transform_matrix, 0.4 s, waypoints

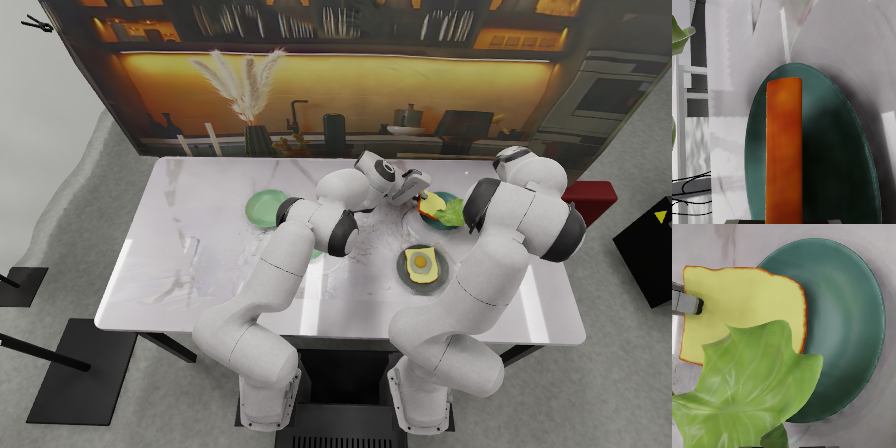R 519 -450 130, 10 60 -79, 4 -80 -60, 8. L 612 -283 71, -23 -83 -51, 12 49 -86, 14. Camera -199 -8 1183, 53 3 -85, 2 -100 -2
right matrix: 0.994 0.044 0.103 0.519 -0.028 -0.797 0.603 -0.450 0.109 -0.602 -0.791 0.130; gripper: 0.008
left matrix: -0.965 0.123 -0.230 0.612 0.261 0.491 -0.832 -0.283 0.010 -0.863 -0.506 0.071; gripper: 0.014

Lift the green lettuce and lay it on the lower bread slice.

right matrix: 0.993 0.041 0.110 0.519 -0.034 -0.797 0.603 -0.450 0.112 -0.602 -0.790 0.130; gripper: 0.006
left matrix: -0.965 0.125 -0.230 0.613 0.262 0.489 -0.832 -0.284 0.008 -0.863 -0.505 0.069
